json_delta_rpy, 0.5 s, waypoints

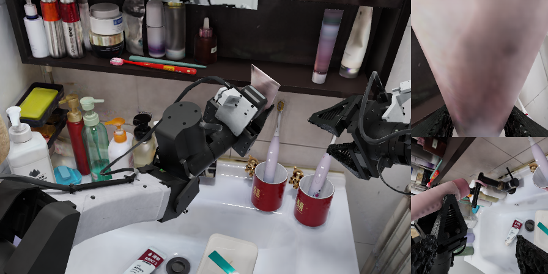R 287 -121 356, 61 68 -40, 7 -55 -83, 72. L 355 -10 362, 78 -58 23, -47 -79 -38, 44. Camera -252 0 717, 80 11 -59, 16 -99 3

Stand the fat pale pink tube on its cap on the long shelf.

{"right": {"position": {"x": 10.4, "y": -51.9, "z": 28.8}, "rotation": {"roll": -29.4, "pitch": -35.6, "yaw": 6.6}}, "left": {"position": {"x": 46.2, "y": 15.4, "z": 42.8}, "rotation": {"roll": -11.6, "pitch": 20.0, "yaw": 21.3}, "grip": 0.41}}
